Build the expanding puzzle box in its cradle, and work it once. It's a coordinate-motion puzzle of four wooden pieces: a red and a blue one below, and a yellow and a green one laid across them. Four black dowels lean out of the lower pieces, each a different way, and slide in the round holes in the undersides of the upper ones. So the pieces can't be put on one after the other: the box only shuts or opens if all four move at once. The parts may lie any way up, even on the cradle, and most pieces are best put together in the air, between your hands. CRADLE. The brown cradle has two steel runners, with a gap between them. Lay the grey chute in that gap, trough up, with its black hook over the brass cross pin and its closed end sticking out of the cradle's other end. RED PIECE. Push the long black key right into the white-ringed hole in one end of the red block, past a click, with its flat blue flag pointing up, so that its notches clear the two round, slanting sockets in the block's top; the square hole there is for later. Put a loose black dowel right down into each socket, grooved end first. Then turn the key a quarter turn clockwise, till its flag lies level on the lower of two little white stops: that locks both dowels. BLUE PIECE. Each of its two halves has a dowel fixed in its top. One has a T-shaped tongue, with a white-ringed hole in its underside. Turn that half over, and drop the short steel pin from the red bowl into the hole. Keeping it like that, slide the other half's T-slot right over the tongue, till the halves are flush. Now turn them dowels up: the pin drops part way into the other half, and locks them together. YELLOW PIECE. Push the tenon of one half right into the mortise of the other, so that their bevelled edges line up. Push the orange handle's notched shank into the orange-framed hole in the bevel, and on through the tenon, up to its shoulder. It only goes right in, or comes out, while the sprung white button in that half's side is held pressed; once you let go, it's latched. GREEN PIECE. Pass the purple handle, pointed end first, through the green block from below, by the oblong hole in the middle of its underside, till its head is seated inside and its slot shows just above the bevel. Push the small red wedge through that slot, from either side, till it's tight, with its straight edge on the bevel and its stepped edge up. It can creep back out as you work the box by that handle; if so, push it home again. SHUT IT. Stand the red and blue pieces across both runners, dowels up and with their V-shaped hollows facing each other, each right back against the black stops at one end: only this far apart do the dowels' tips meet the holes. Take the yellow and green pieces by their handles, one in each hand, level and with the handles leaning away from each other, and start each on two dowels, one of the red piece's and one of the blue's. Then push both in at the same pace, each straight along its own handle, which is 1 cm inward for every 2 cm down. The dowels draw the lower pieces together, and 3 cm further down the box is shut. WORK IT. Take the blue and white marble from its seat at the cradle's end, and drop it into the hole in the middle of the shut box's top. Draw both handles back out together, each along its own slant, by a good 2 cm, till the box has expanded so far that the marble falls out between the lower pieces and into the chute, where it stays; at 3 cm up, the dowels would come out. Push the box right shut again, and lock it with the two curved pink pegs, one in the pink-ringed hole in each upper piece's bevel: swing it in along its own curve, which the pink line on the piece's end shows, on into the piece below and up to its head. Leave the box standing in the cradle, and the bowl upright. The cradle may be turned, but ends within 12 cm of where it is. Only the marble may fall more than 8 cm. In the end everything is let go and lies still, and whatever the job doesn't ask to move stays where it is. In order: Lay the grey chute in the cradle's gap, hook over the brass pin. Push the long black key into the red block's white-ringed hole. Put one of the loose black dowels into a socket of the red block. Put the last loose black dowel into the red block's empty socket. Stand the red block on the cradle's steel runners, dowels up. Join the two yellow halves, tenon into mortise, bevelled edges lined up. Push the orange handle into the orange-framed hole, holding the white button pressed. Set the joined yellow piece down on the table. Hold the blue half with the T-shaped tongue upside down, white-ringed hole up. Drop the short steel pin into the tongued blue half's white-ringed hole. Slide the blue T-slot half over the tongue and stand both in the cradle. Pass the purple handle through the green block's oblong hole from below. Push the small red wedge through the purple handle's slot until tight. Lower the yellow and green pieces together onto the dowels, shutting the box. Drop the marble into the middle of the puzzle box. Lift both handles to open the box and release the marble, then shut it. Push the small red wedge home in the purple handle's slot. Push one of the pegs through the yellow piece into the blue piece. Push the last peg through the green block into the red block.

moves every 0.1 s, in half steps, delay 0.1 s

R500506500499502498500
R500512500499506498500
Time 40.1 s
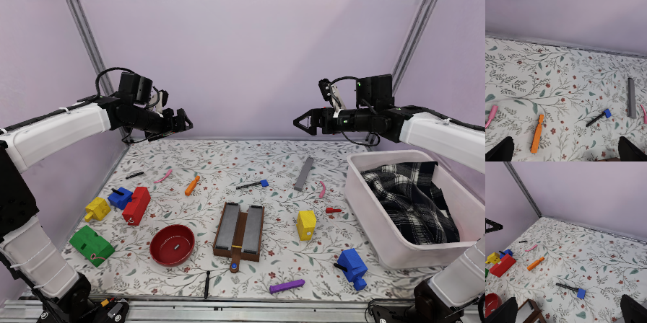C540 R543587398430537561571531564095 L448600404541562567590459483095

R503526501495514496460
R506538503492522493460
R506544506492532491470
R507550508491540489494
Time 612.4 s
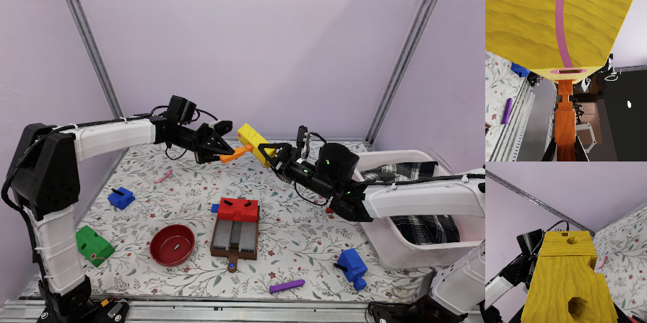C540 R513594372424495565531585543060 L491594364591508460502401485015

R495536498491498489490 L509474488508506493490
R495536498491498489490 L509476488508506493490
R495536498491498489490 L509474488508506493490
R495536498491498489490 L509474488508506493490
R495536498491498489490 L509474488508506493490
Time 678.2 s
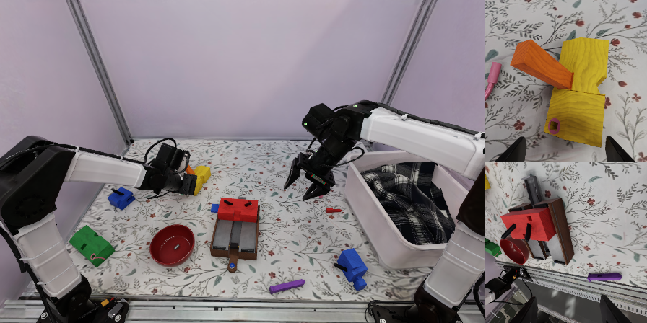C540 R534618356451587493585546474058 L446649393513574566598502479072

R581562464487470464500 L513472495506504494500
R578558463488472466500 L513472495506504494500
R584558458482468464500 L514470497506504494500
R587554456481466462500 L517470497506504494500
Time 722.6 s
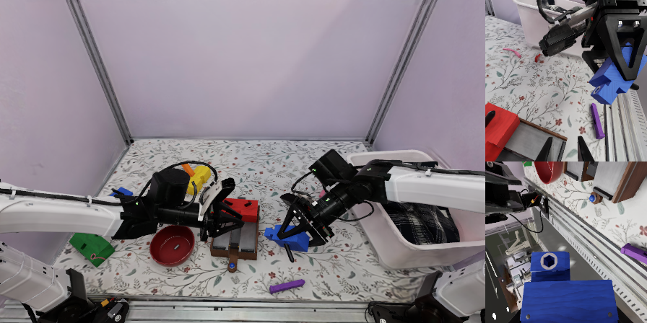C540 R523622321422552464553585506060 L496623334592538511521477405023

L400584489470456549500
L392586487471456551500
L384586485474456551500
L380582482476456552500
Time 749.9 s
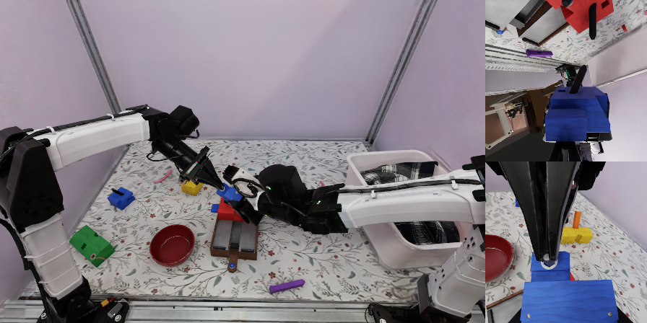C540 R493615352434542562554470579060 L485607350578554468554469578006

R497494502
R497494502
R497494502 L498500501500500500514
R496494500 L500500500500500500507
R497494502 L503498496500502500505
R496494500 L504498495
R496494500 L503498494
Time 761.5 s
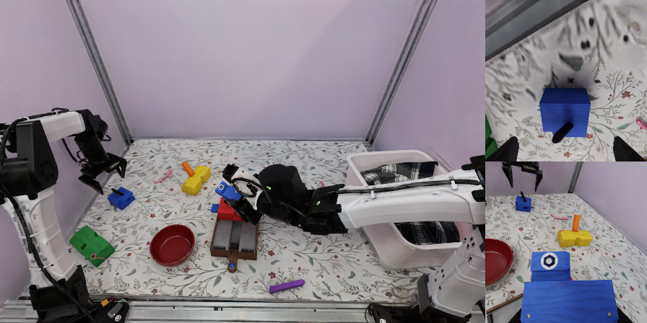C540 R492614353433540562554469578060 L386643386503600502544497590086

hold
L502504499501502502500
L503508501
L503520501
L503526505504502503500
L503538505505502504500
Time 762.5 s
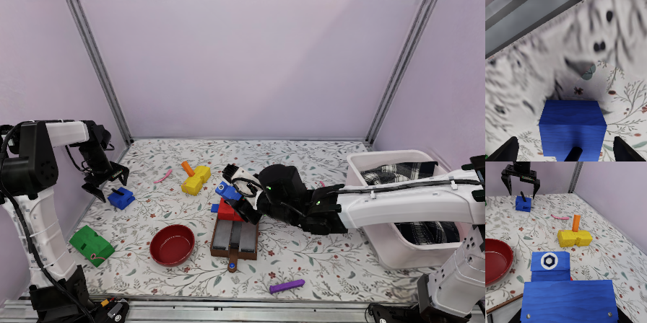C540 R492614353433540562554469578060 L386651384502600501545498590086

L502522512506502503500
L503520510
L505518509
L505518509
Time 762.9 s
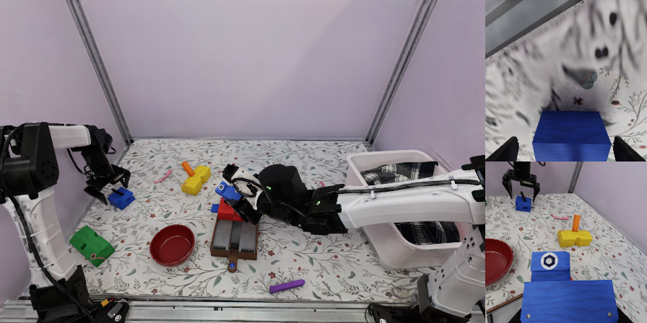C540 R492614353433540562554469578060 L385654385501600502545497589086

L505514509
L506512506
L506508506
L507504505
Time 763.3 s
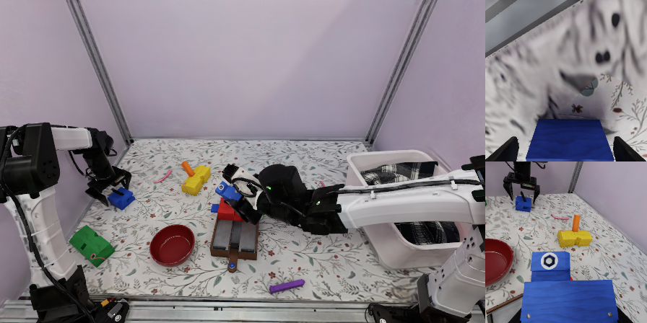C540 R492614353433540562554469578060 L385657385501600503545497589086

L506502503
L506500503
L506500503
L508500502
L508500502
L506500503
L506500503
L508500502
L508500502
L506500503
L506500503
L508500502
L508500502
L508500502
L508500502
L508500502
L505500502
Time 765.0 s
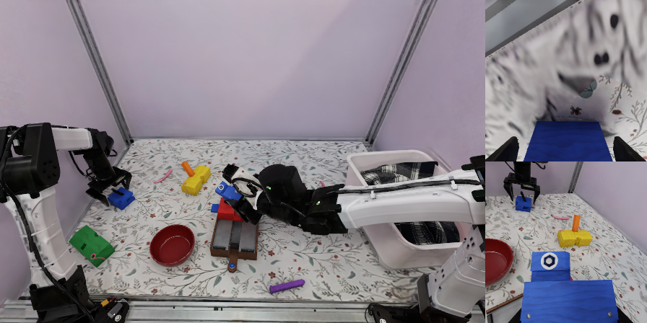C540 R492614353433540562554469578060 L385657386501600504545496589086

L505500502
hold
hold
hold
L500500500500500500460
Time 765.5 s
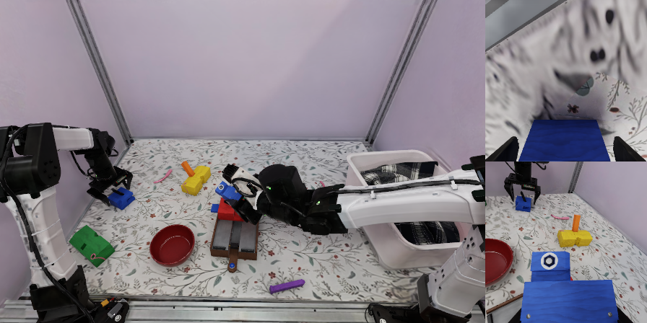C540 R492614353433540562554469578060 L386657386500600504545496589086

L500500500500500500460
L500500500500500500460
L500500500500500500460
L500500500500500500460
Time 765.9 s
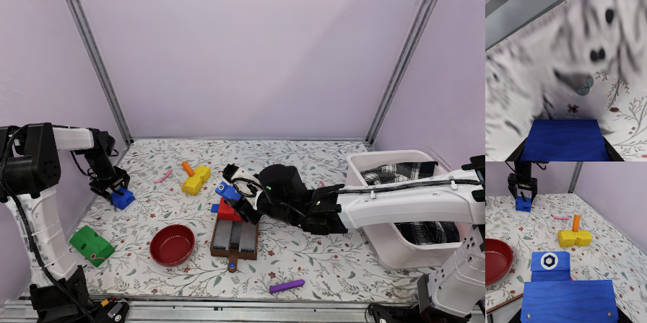C540 R492614353433540562554469578060 L386657386500600504546496589060

L500500500500500500460
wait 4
R503496501499498503490 L500492500
R503492501500496504490 L500486500
R503482496499488510490 L500468500
R500468488500482516490 L501450502
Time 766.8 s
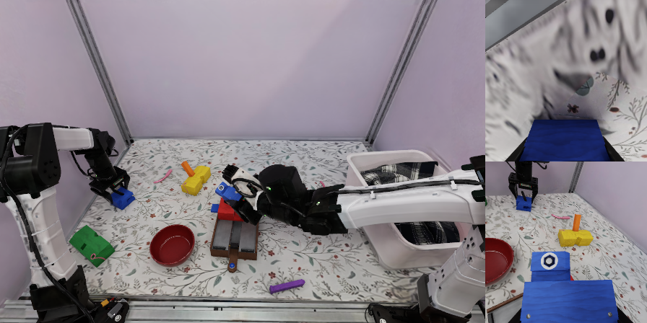C540 R492615352433541562554470579060 L386657386500600504546496589060

R499444482500472525490 L506426499507502501490
R495416475502464536490 L513402502514506501490
R491394468504456544490 L523386501528510501490
R489384465507452549490 L534374499537516500490
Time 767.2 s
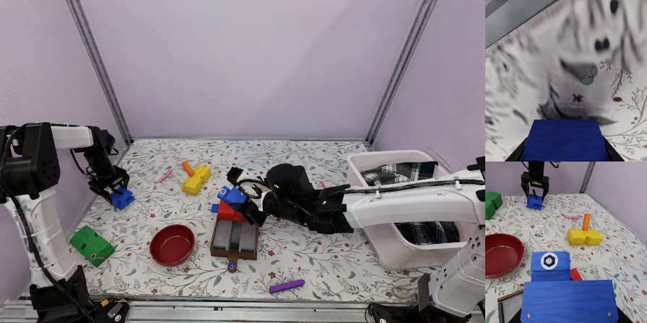C540 R493616351427541554548474584060 L387655384501600501546498589060

R488388458507450549490 L546380492545522498490
R490392453506448547490 L557400484548526496490
R491392450506446547490 L564414487550530495490
R492388449507446549490 L566416495554530495490
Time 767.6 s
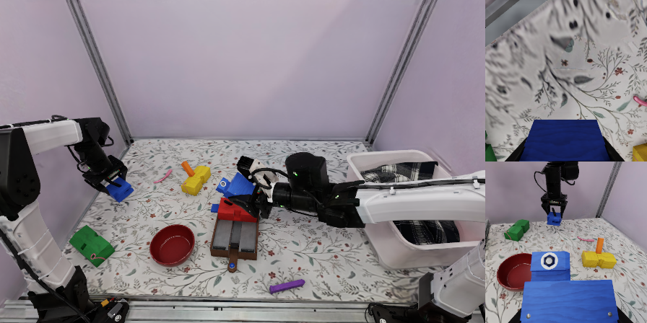C540 R493605348411526537533483593060 L393640380500598519555484582060

R497386449505446550490 L566410504561532494490
R499386445505446550490 L567408506562532493490
R501388444504446548490 L567406506562532493490
R503394443503446546490 L568404508563532494490
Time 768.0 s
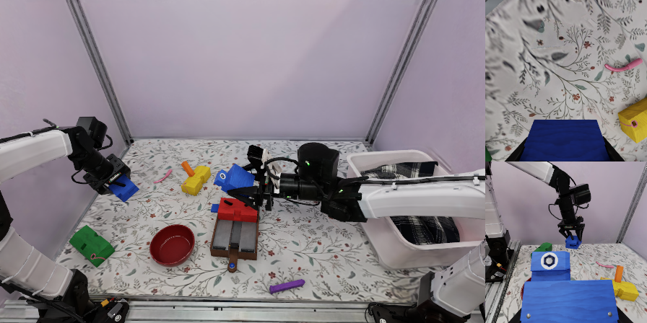C540 R492594343402508517516487598060 L402631375506592539565467568060

R504400445502446545490 L569406505563534494490
R504408450501446543490 L569404505563534494490
R504410454501448543490 L569400505565534493490
R507402455504448544490 L569398505565534493490
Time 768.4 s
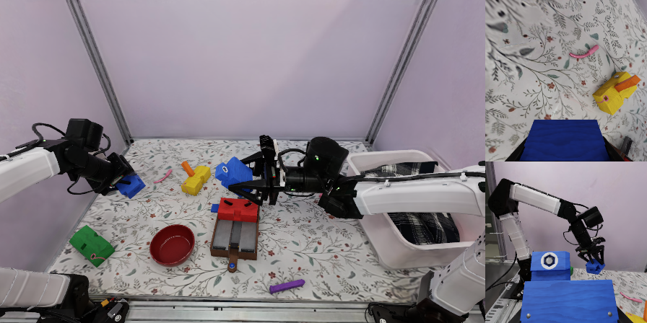C540 R492585338401490494495490599060 L411623372514580558573452549060

R509398458506454543490 L572396501565534493490
R513404461507460537490 L572394501567534492490
R515422469507470528490 L573392500567534492490
R514438476505478522490 L572390498567532492490
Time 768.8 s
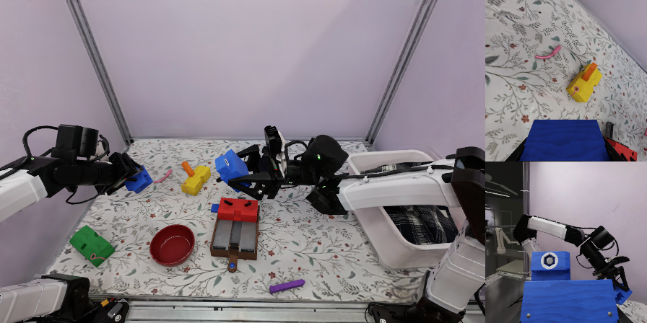C540 R491576333407474475477488597060 L421615368525565572578442525060

R513456486503486514490 L571386497567532492490
R508468493501492511490 L571382495569532491490
R504476500501496506490 L567380492569532491490
R502480503 L568378490570532490490
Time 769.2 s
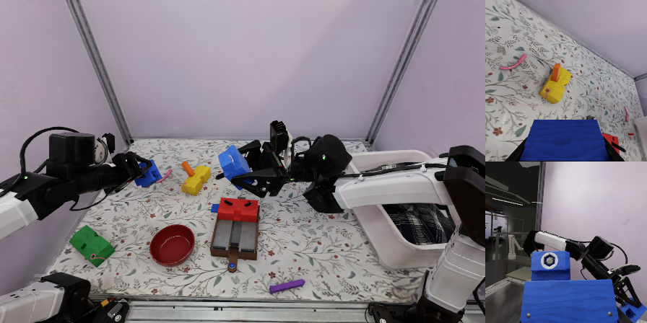C540 R493572330411469468471485595060 L429607366536549579579438502060

R500482504 L570376486570532490490
R501482506 L571374483572534490490
R501482506 L570370482572532490490
R501482506 L568366478574532489490
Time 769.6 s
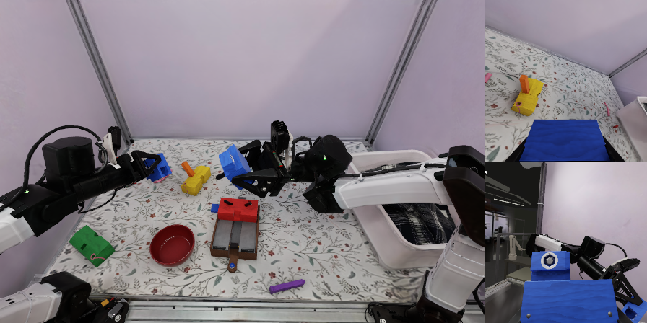C540 R493572330411468468471485594060 L440598363551528582576440473060

R501482506 L568364474574532489490
R501482506 L565362468576532488490
R501482506 L564364467576532488490
R501484506 L565366464574532489490
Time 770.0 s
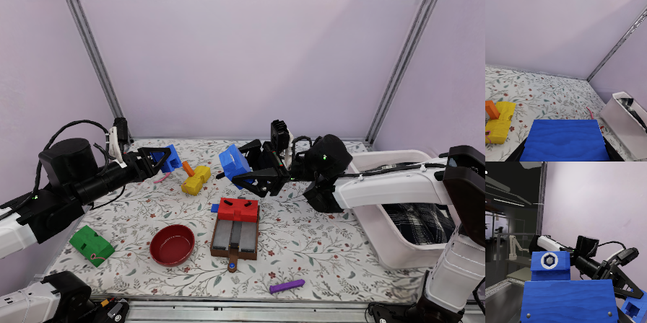C540 R493571330411468467471485594060 L449590361561510578570447452060

R500492504 L563368460574534489490
L562368456575534486490
L558364452576534485490
L559362446576534485490
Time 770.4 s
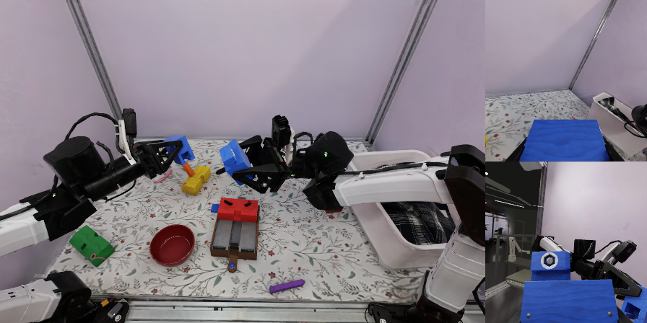C540 R493569331411467467471484594060 L459581359572493569561460432060

L556360444576534485490
L555352442578534484490
L532358447567526481490
L531354444569526480490
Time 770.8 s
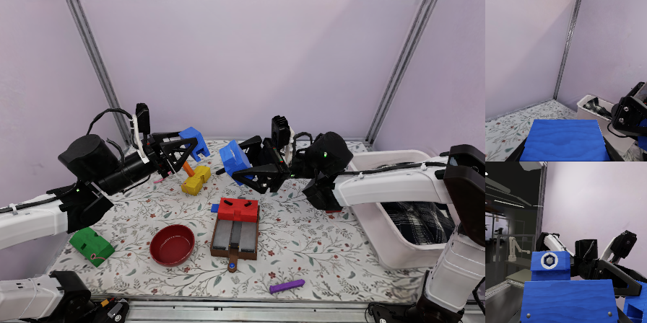C540 R493569331411467467471485594060 L469575357582480553549476416060

L529358440569526480490
L523374446558522481490
L523384443555520483490
L517396440550518483490
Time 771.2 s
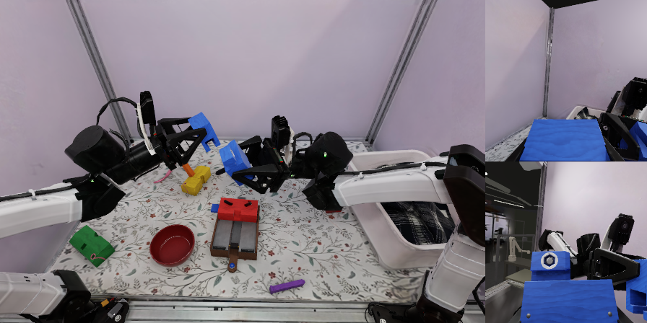C540 R493569331411467467471485594060 L477566354587468538538492408060

L513400445546516484490
L509412447541512484490
L503422448535508485490
L503426448532508484490
